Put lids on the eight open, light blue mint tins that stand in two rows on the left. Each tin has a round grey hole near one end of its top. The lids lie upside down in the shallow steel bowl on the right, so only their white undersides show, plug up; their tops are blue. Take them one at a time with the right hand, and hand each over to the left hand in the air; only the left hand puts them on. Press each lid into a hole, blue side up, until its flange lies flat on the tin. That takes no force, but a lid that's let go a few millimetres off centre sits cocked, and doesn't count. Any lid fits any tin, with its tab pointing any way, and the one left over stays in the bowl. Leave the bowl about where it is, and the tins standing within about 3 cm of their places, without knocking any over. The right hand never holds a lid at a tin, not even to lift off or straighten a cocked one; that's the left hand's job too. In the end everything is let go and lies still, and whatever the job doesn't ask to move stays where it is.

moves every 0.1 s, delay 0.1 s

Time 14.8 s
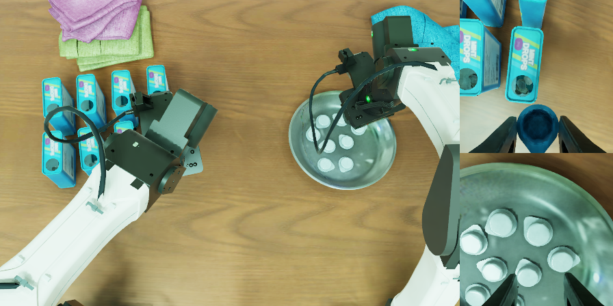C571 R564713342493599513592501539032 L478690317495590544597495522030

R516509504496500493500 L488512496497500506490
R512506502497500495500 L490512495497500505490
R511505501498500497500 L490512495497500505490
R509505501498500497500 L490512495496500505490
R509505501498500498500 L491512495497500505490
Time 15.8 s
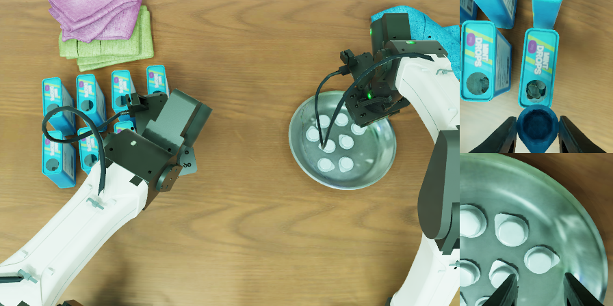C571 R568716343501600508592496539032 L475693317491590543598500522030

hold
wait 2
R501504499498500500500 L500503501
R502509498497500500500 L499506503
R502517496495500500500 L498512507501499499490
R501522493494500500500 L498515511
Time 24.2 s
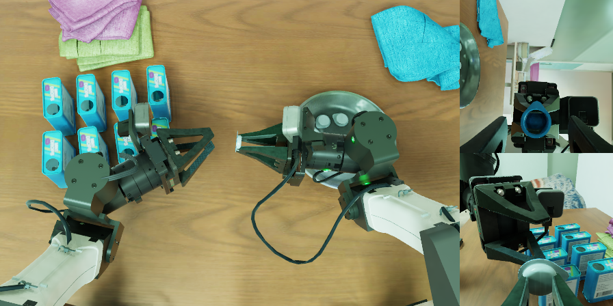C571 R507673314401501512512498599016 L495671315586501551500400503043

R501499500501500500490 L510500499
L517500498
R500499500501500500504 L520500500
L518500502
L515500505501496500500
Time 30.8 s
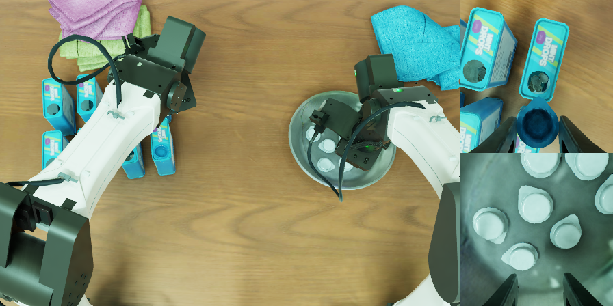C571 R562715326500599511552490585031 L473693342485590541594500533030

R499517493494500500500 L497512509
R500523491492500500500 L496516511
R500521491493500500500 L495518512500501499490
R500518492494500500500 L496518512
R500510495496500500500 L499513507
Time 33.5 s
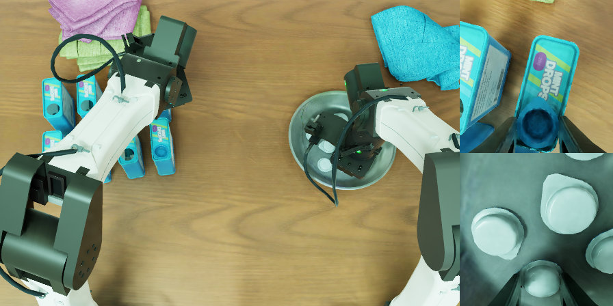C571 R562725322502600498551501586023 L471703349486590541594500533030

R500501499500500500492 L499502499
R500502498500500500494
R500502498500500500494
R500502497499500500494
R501502497
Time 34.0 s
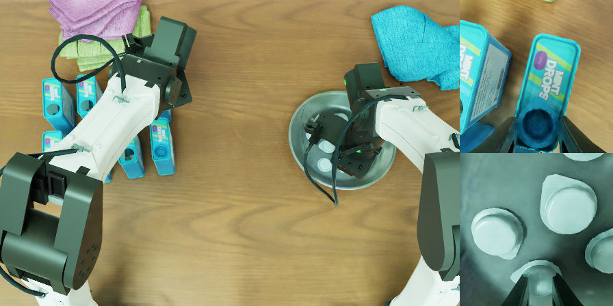C571 R562725323502600498551501586016 L470704349486590541594500533030

R501502497
R500502498500500500504
R500502498500500500490
R501502497
R501502497499501500504
R501502496
R500502497
R500502497499500500490
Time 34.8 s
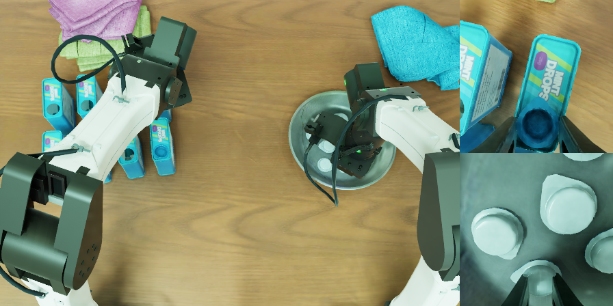C571 R562725323502600498551501586016 L470704349486590541594500533030

R500496499501500500490 L500500500499500500515
R500490501503500500504 L500500500499500500515
R497478505509501502500 L501499500499500500510
R495466509514502504500
R486455513521505510490 L501491501501500499500
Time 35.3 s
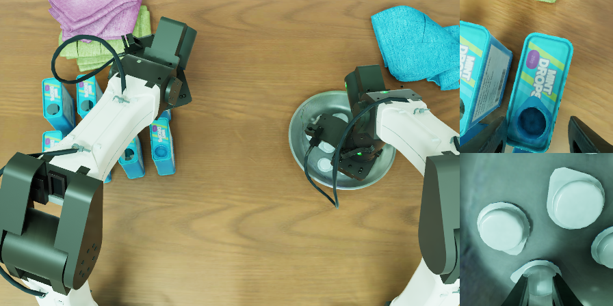C571 R562724321501600500551500586016 L470704349485590541594500533043

R478450514525507516490 L501484502504500498500
R469454505524509524504 L503474501508499493500
R463459499522509529500 L504465498511498489500
R455459494521507536500 L510458488517494473500
R450457491521505540490 L516454481522490459500
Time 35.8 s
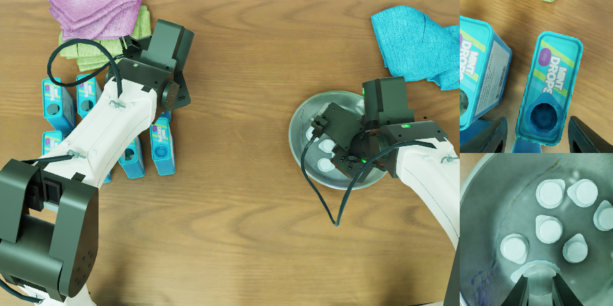C571 R554710324481593533560484578016 L470701348489589545594494533043

R445453488520500544490 L522454467522490442500
R442451485518495546504 L529456458521493431500
R441451483514488546500 L535459449517503427500
R441451479511482545500 L540460442514513426500
R443453477508476541490 L541462440509525434500
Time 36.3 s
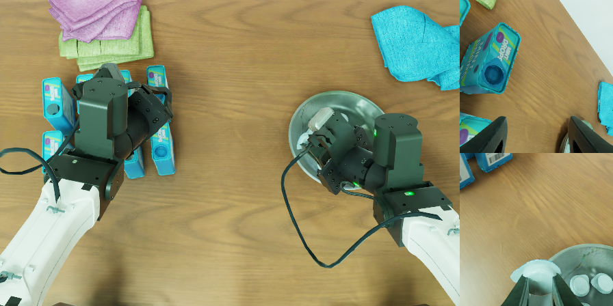C571 R535695323439554558564491576016 L475685337538552576559423524043

R446456474506471537490 L540466438504533444500
R451464474502468530504 L540472443500536458500
R456471473499467523500 L540478448497536470500
R463474476498469517500 L537491462493527482500
R468472481500472514490 L534495472493518489500
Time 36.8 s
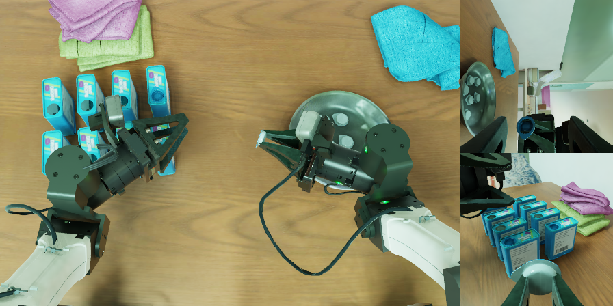C571 R515681317408513536536499593016 L486673321579504562507400499043

R476472489501478510490 L528495481496511494500
R482476493501483506504 L521494488498506496500
R490481497501490504500 L512494493499503498500
R494482500503494503500 L506493496
R496485502502497502490 L503493498
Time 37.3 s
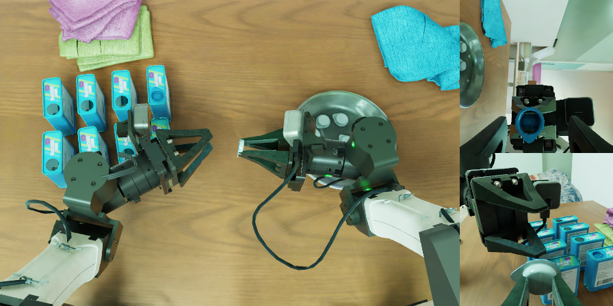C571 R508677313401503514514502599016 L495673315586503551501400504043

R497486504503498502490 L503492497
R497486504503498502504 L503492497
R497486505504498502500 L503492497
R497489504503499501500 L502492498
R498494502502500501490 L501493498
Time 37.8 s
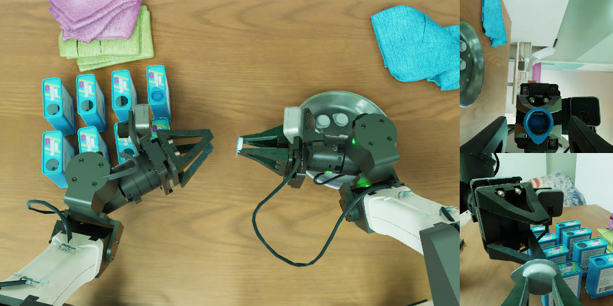C571 R507674314401502512512501599016 L495673315586503551500400505043

R499497500 L501494499
R500498501500500500504 L501496499
L501498500
hold
R501500500500500500490
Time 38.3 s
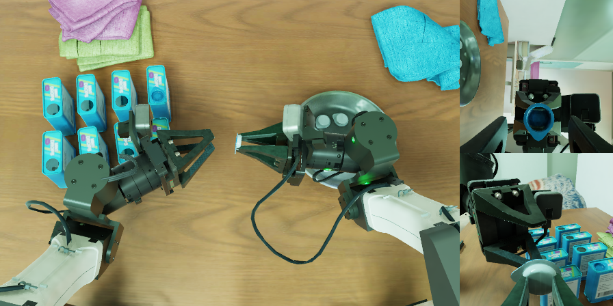C571 R507673314401501512512500599016 L495672314586502551500400504043

hold
R501500500500500500504 L504499500
L509498500
L516498500
R500500500500500500490 L521498501
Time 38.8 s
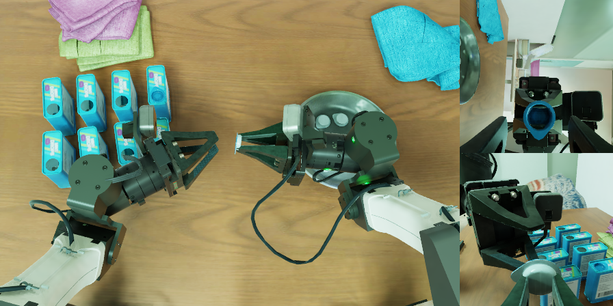C571 R507673314401501512512500599016 L498672313587502549500400504043

L519497504
R500500500500500500504 L515498507500497500500
L507500508500496500500
L503501507500497500500
R500500500500500500490 L500500507
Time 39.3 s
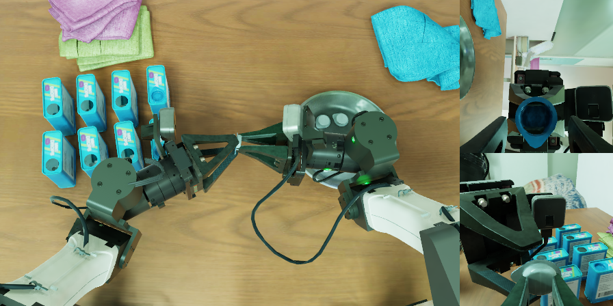C571 R507673314401501511511500599016 L504671312587501549500400503043

L500500505
R500500500500500500504 L501499505
L501499504
L501499503
R500500500500500500490 L500498502
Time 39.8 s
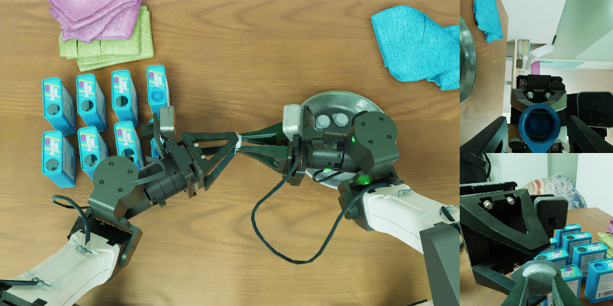C571 R507673314401501511511500599016 L504672314586502551500400504043

hold
R500500500500500500504
hold
hold
R500500500500500500490
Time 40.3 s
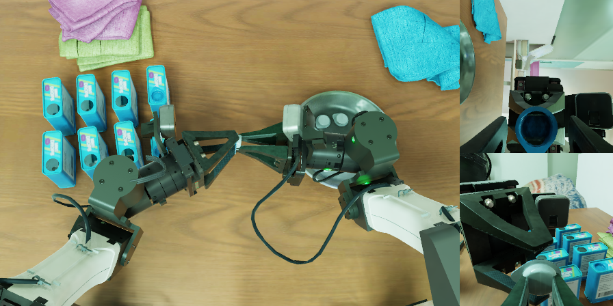C571 R507673314401501511511500599016 L504671314586501551500400503043

L500500500500500500477
R500500500500500500504 L500500500500500500477
L500500500500500500489
L500500500500500500492
R500500500500500500490 L500500500500500500492
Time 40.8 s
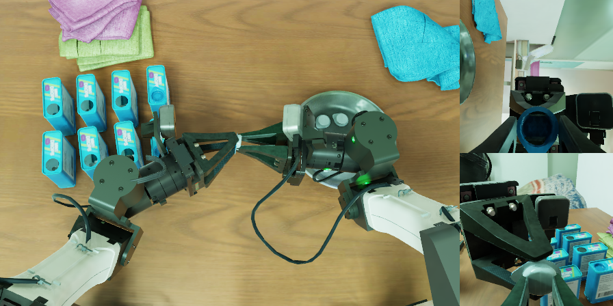C571 R506673314401501511511500599016 L504671314586502551500400503030

L500500500500500500491
R500500500500500500517
R500500500500500500517
R500500500500500500513
hold
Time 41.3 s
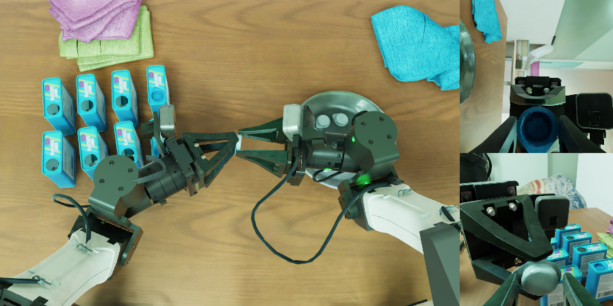C571 R506673314401501511511500599031 L504671314586502551500400503030

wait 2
R504500500 L496500500
R509501500499501500500 L491500501
R520505503493507499500 L478504501497493506490
R531509508487513498500 L466508501494488512490
R540516514477522497500 L456506501495482523490
R543521519470528496500 L451506504496478533490
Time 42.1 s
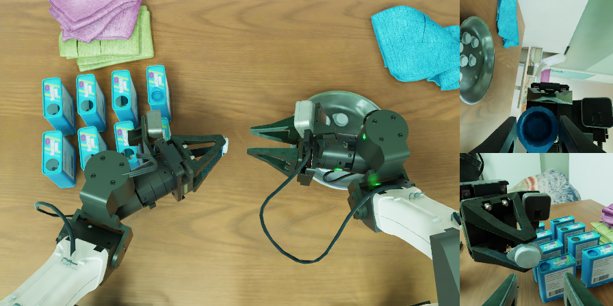C571 R513675315402505518518510598032 L498676314581517555508402518030

R545528528463536494500 L449505508498480547490
R546531535460542491500 L446505512498484558490
R550534542458545486500 L445508514497494568490
R554529551459547482500 L444513513493503573490
R558525557463545476500 L446516512491510570490
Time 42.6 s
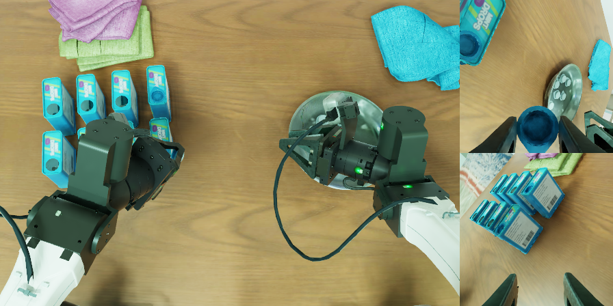C571 R529690323420541544560557556032 L480682313540573556560433544030

R560529556462544472500 L448515511490515565490
R560539551462539469500 L456512509493513549490
R560542547464535466500 L463511508495509536490
R556541541470529466500 L470510504497504522490
R551539535474523467500 L476510502498501514490
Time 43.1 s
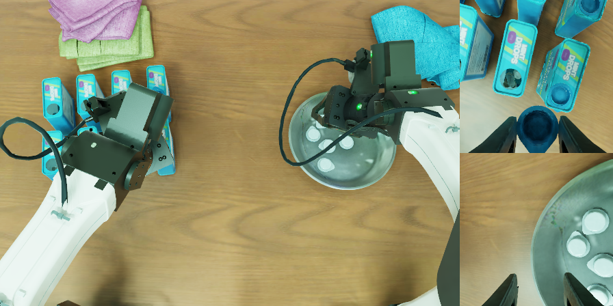C571 R547703339465589530591540487032 L466690316492591541592491539030

R542534526480517472500 L481508500499499508490
R534530521485512476500 L483510499499498506490
R523521512491507483500 L486510496498499505490
R516515507496504489500 L488511493496500505490
R510508503498502493500 L490512492496500504490
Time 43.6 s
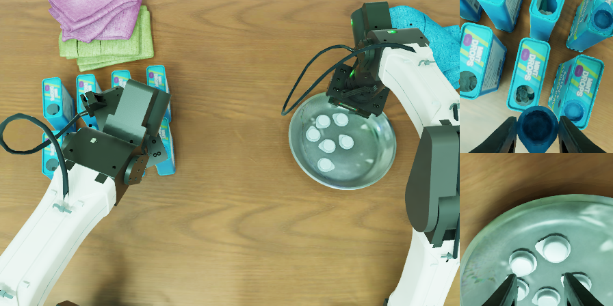C571 R559714347495600508593507464032 L463690318486589543592495540030

R506505502499501495500 L490512492496500504490
R505505501499501496500 L490512492496500504490
R504505500499501497500 L491511492496500504490
R504505500499500497500 L493508494497500503490
R503505500 L495505496
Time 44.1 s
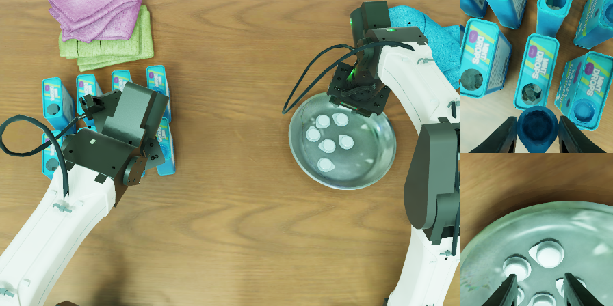C571 R560715348498600507593505463032 L461692317484590541592498540030

R503504501 L497503497
R502503500 L499501499
hold
hold
hold
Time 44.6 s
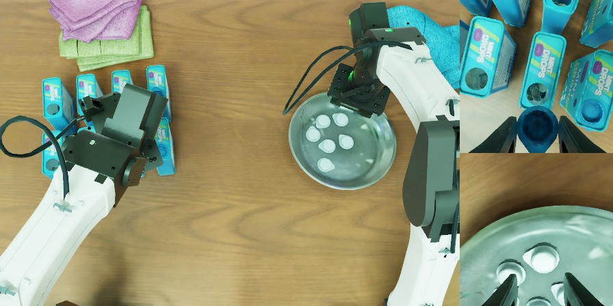C571 R561716348500600506593502463032 L460693316483590540592499540030

hold
R498504499499500500500 L499503501
R498509498497500500500 L499506503
R498516496495500500500 L498512506501500500490
R499521494493500500500 L498517509
R500519494494500500500 L497519508
R500515496496500500500 L497519508501501500490
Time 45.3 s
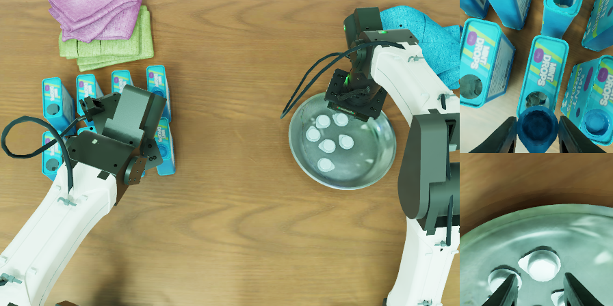C571 R561721346501600501593499463032 L459697318483590541592500540030

R500508498 L498513505
R500503500 L499508503
L501503502
L502501502
L502501502
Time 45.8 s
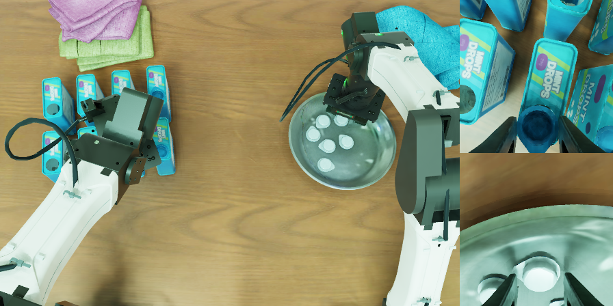C571 R561724345501600498593498463032 L458701320482589541592500540030

L502501502
L502501502
hold
hold
hold
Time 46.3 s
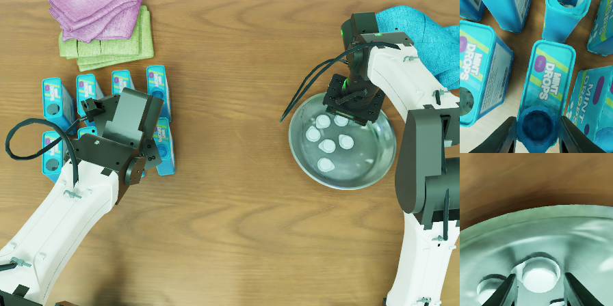C571 R561724345501600498593498463032 L458701320482589542592500539030

R499501499499500500494 L501503499499500499490
R500503499499500500494 L501506499498500499490
R500505499 L500506499497500500490
R500506498498500500500 L500505499
R500505497 L501502500
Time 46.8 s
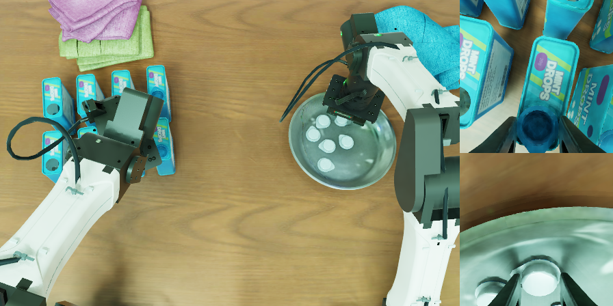C571 R561725345501600497593498463027 L458703320482590540592500540030

R500503498
R500503498
R500503498
R500502498499500500483
R500501499500500500483
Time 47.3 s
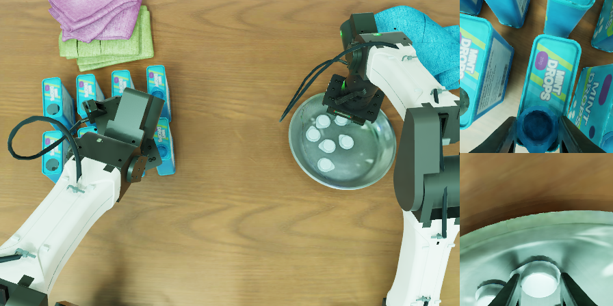C571 R561725346501600497593498463022 L458703320482590539592501540030

R500501498500500500492
R500501498499500500493
R500501497499500500493
R500501498
R500501498
R500501498
R500501498
R500501498
R500501498
R500501498
R500501498
R500501498
R500501498
R500495499501500500490 L500499500500500500515
R499489501503500501490 L500499500500501500515
R497477503507500502490 L500499501500501500510
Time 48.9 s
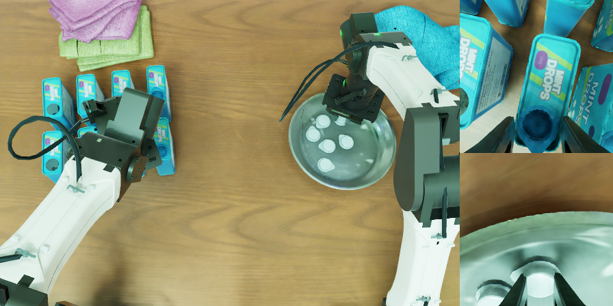C571 R561725346501600497593498463018 L458703320483590539592501539038

R495465504511499504490 L500498501
R487454504518496509490 L500491501503500499500
R479446504525493514490 L500483502506500498500
R469446495528488519490 L503474503511499493500
R463451486529483522490 L505467503515498489500
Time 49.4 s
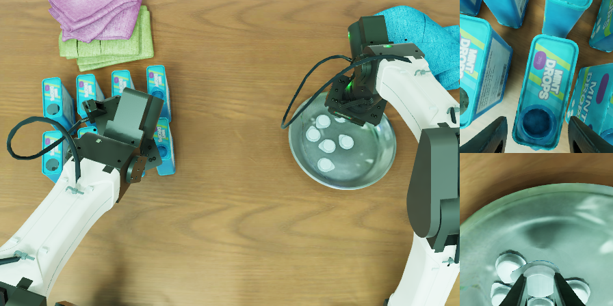C571 R558717344494599514594510467017 L459702320484590541592499539043

R455454478531477524490 L513467500518494475500
R450454473534472525490 L519474496519490462500
R445450469538467525490 L529478490519492446500
R442448465540463524490 L538479487519495436500
R441448462542459522490 L547477483516506431500
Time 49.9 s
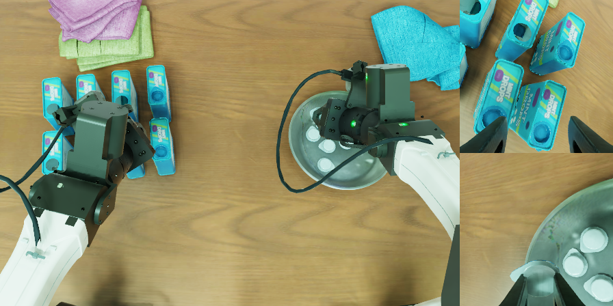C571 R543703337458575551589544507017 L463687323513571569578450538043

R441449459543456519490 L553478479513516430500
R443451456544455516490 L554480475507527438500
R446453455544455513490 L553485470502536447500
R451457455542457511490 L550491471497538461500
R455464457539459508490 L547501470492538472500
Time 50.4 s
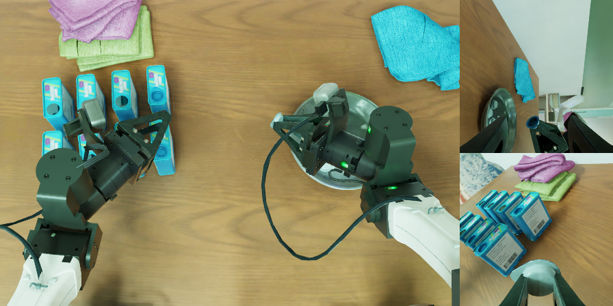C571 R522684327418525551557533575017 L480671322566512574520402498043

R462476461532464505490 L540505474490528483500
R469480465529468504490 L535508477489519490500
R478482474523475503495 L528505482492511495500
R484484481517481502495 L520503488495505497500
R490483490513488502494 L511502494497502498500
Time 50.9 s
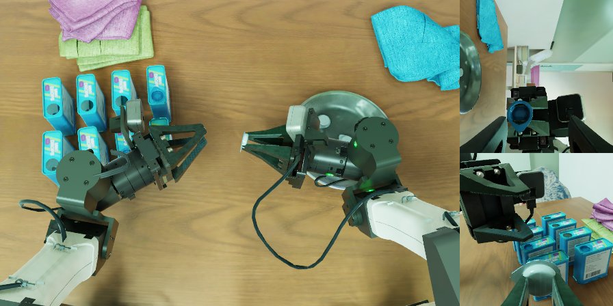C571 R509677315402505520520503598016 L493671316586501552500400501043

R494483496510492502490 L505502497
R496485499508495502490 L501502499
R497486501507497502504 L501501498
R497487502506498501500 L501501498
R498487502505498501490 L501501498
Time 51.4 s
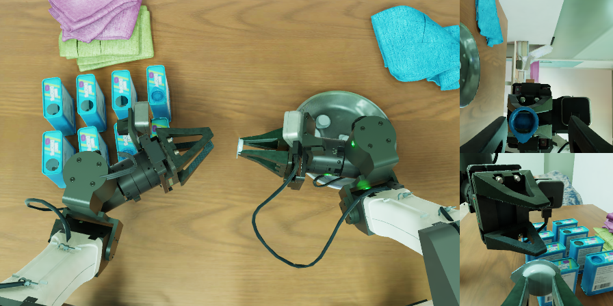C571 R507676313401503514514497599016 L495671315586501550500400502043

R498489501505498501490 L501502498
R499492500503499501504 L500503498
R500495500 L500503498
R500496500 L500502499
R500496500501500500490
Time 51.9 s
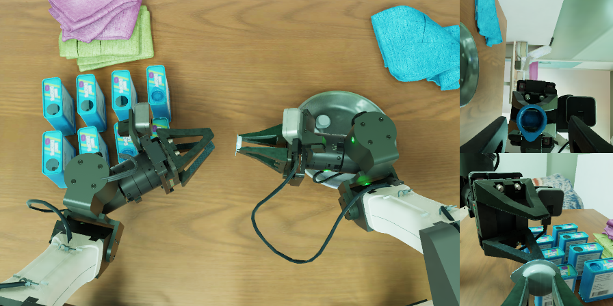C571 R507674314401502512512494599016 L495671315586501551499400503043

R500497500
R500497500501500500504
hold
R500499499500500500490
hold
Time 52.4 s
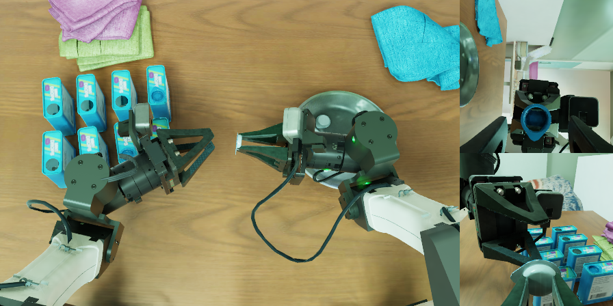C571 R507673314401501512512493599016 L495671315586501551499400503043

R500500500500500500504
hold
R500501500500500500490
L505500499
R500501500500500500504 L509500499
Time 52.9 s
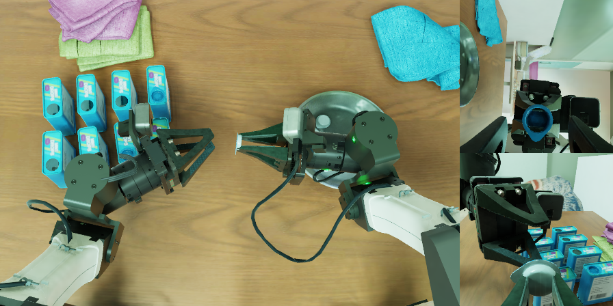C571 R507673314401501512512493599016 L496671315586501550499400503043

L516500499
L521499500
R500501500500500500490 L519497502
L514495505501497500500
R500501500500500500504 L507493508502496500500
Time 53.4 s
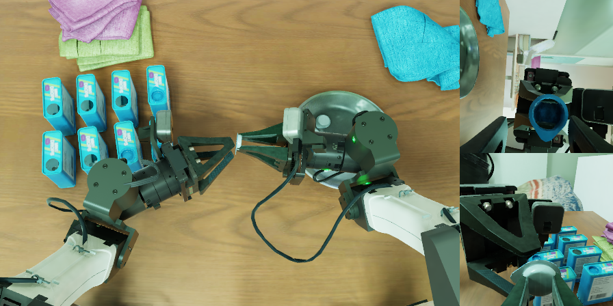C571 R507673314401501512512493599016 L503673312588502548500400505043

L503492508502497500500
L503492507
R500501498500499500490 L503491506
R500501498 L503491506
R500501498499499500504 L503491506
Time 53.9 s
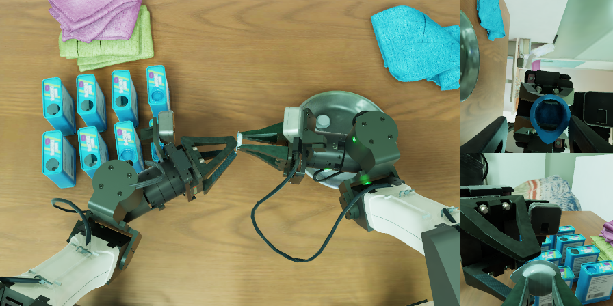C571 R507673315401501513513493599016 L504673312586503550500400505043

R499501497 L502492505
R499501497 L501492504
R499501497499498500490 L501494503
hold
R501501504500502500504 L499502499
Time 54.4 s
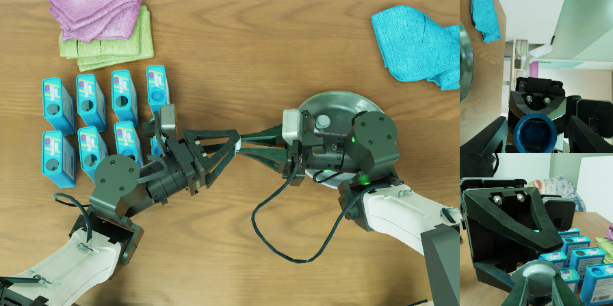C571 R506673313401501510510492599016 L505671314586501551499400504043

R501501504 L499502499
R501501504 L499502499
R501501504499502500490 L499502499
R501501503 L499502499
R501501503499502500504 L499502499
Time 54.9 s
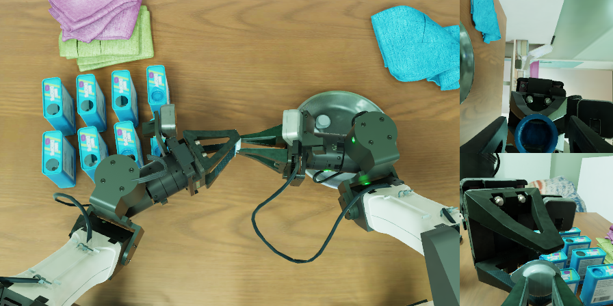C571 R506672313400501510510492599016 L505671314586501551500400503043

R501502503 L499502499
R500501502 L499502499
R500502501499501500490
hold
R500502500499500500504
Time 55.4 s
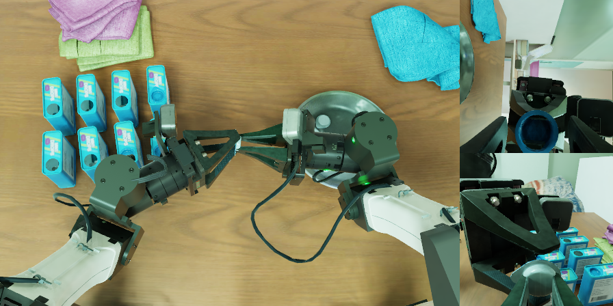C571 R506672314401501511511492599016 L505671314586501551500400503043

hold
hold
R500500499500500500490
L500502499500500500477
R501500499500500500504 L500501500500500500477
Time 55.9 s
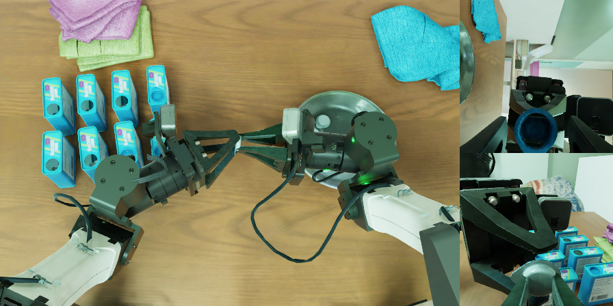C571 R506673314401501511511493599016 L505671314586501551500400503037

L500500500500500500489
L500500500500500500492
R500500499500500500490 L500500500500500500492
L500500500500500500492
R500500499500500500517
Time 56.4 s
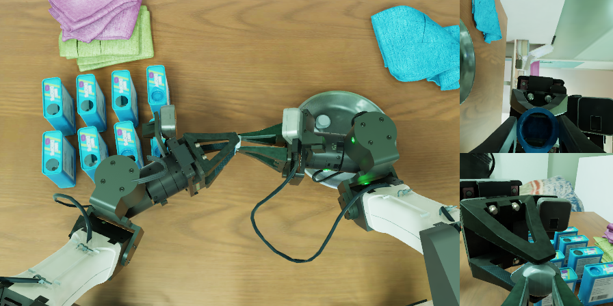C571 R506673314401501511511493599016 L505671314586502551500400503029

R500500499500500500517
R500500499500500500513
hold
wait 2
R505500500 L496500501
R509500500500501499500 L491501502500499500490
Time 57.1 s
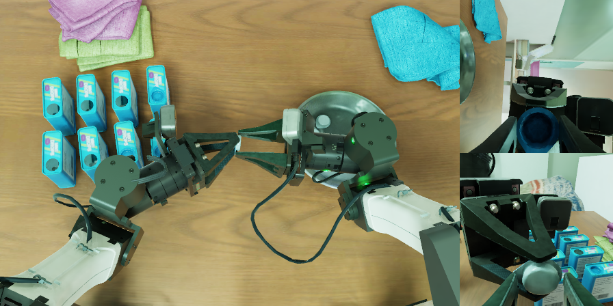C571 R506673313401501511511493599031 L505671314586502551500400503029

R521506506495508497500 L478504508498493506490
R532511512491515495500 L466507514496487512490
R541518524486526491500 L456504523496480523490
R545524534483534486500 L450499533498476531490
R547530544480538475500 L448492545500478545490
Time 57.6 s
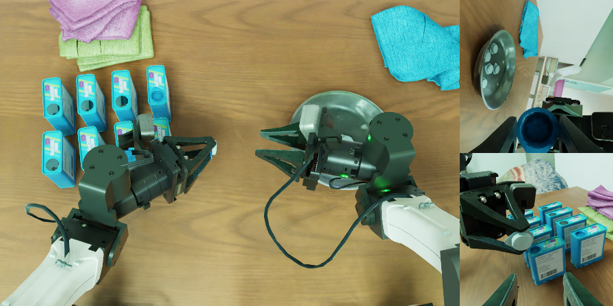C571 R517680317405513528529513595031 L494682316576529559517405525029

R549533552479538466500 L445491552500481556490
R551528563482531456500 L444495555497490565490
R554526569483525449500 L441502555492497570490
R555536565480515445500 L443505551489505566490
R554543558478506444500 L448503546488511561490
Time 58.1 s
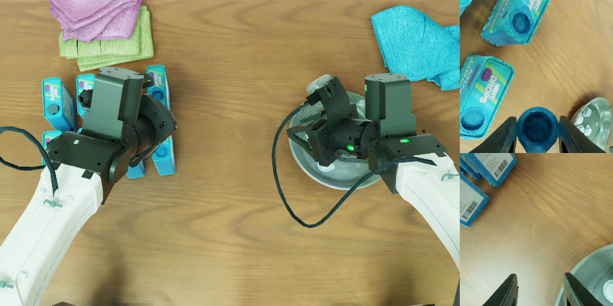C571 R535698331443573538574525562031 L474688331523583551571450549029

R547540550480498450500 L456502536491510546490
R539535542483493456500 L462501528495507534490
R527524530490492470500 L469500518499502520490
R517516521495493481500 L474500514501499512490
R509506512498495490500 L479499511502497506490
